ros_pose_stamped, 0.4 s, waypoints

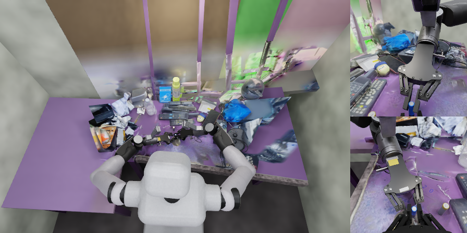R 449 5 79, 3 86 -50, 100 -4 -1, 9. L 447 15 52, 32 -90 -29, -94 -34 1, 23. Camera -127 -18 1342, 50 3 -87, 5 -100 0
right_pose: {position: {x: 0.4488, y: 0.0051, z: 0.0793}, orientation: {x: -0.628, y: -0.597, z: -0.356, w: 0.349}}
right_gripper: {position: 0.0093}
left_pose: {position: {x: 0.4469, y: 0.0147, z: 0.0517}, orientation: {x: 0.658, y: -0.460, z: 0.486, w: 0.346}}
left_gripper: {position: 0.0228}

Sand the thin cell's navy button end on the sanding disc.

right_pose: {position: {x: 0.4488, y: 0.0050, z: 0.0793}, orientation: {x: -0.628, y: -0.598, z: -0.357, w: 0.348}}
right_gripper: {position: 0.0000}
left_pose: {position: {x: 0.4420, y: 0.0281, z: 0.0559}, orientation: {x: 0.658, y: -0.461, z: 0.486, w: 0.346}}
left_gripper: {position: 0.0238}
